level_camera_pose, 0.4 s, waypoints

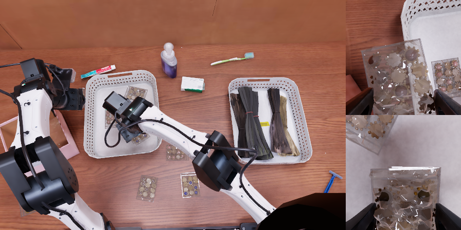R -137 853 343, -16 97 21, 81 1 58, 52. L -329 765 412, 10 90 42, 100 -8 -6, 56. Camera 896, 0 91 42, 100 0 0
R466713336484597521581501558052 L418691353510590542600492494056

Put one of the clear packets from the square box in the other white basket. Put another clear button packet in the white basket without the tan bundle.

R467719335489597519583498556068 L427699358508592539600491501015
